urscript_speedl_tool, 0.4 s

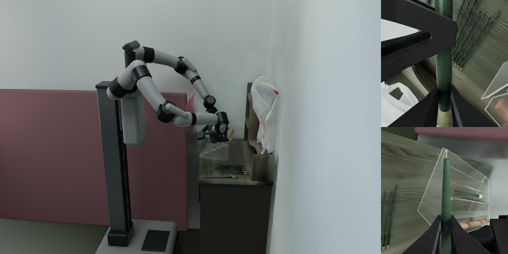R 131 716 1736, -10 76 65, -19 -65 73, 10. L 194 718 1758, 34 76 -56, -19 64 75, 13. Camera 865, 0 34 94, 100 0 0

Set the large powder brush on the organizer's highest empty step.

speedl(in_tool([-0.004, -0.005, -0.005, 0.01, 0.00, -0.02]), a=5) # right
rq_move(192) # right
speedl(in_tool([-0.001, -0.002, 0.000, -0.01, 0.00, 0.00]), a=5) # left
rq_move(255) # left
